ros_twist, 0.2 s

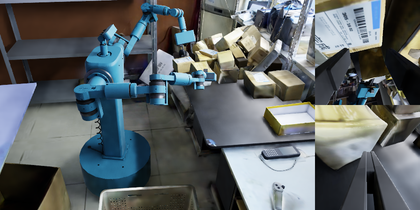R 654 83 97, 24 80 -55, 97 -19 14, 0. L 521 398 139, 27 -47 -84, 95 25 17, 49. Camera 501 -1558 992, -9 82 -56, 99 11 0

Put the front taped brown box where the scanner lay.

right_twist: {linear: {x: 0.000, y: 0.000, z: 0.000}, angular: {x: 0.00, y: 0.00, z: 0.00}}
right_gripper: {position: 0.000}
left_twist: {linear: {x: 0.077, y: -0.230, z: -0.010}, angular: {x: -0.27, y: -0.29, z: 0.38}}
left_gripper: {position: 0.049}
